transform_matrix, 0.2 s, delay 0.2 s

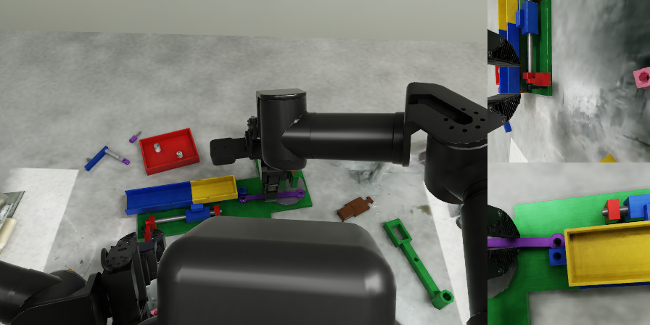R 466 -23 34, 0 -1 -100, 99 13 0, 11. L 312 235 98, 68 15 -72, -22 98 0, 34. Camera -20 18 833, 59 2 -81, 4 -100 0
right matrix: -0.128 0.992 -0.003 0.466 0.992 0.128 -0.007 -0.023 -0.006 -0.004 -1.000 0.034; gripper: 0.011
left matrix: -0.700 -0.221 0.679 0.312 -0.161 0.975 0.151 0.235 -0.696 -0.003 -0.718 0.098; gripper: 0.034

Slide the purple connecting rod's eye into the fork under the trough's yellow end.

right matrix: -0.127 0.992 0.000 0.474 0.992 0.127 -0.010 -0.023 -0.010 -0.002 -1.000 0.034; gripper: 0.000
left matrix: -0.699 -0.221 0.680 0.312 -0.161 0.975 0.152 0.235 -0.697 -0.004 -0.718 0.098; gripper: 0.035
